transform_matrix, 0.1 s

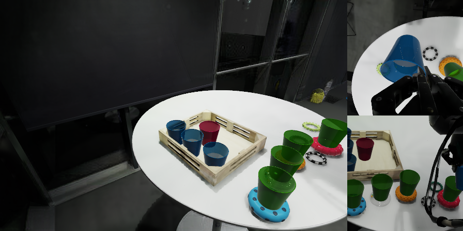R 412 -120 215, 3 -12 -99, -10 99 -12, 6. Camera 286 563 448, 76 -42 -49, -51 -86 -4
matrix: -0.994 -0.100 0.034 0.412 -0.103 0.987 -0.122 -0.120 -0.021 -0.125 -0.992 0.215; gripper: 0.006

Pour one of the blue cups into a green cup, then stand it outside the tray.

matrix: -0.985 -0.173 -0.006 0.384 -0.171 0.980 -0.102 -0.134 0.024 -0.099 -0.995 0.189; gripper: 0.000
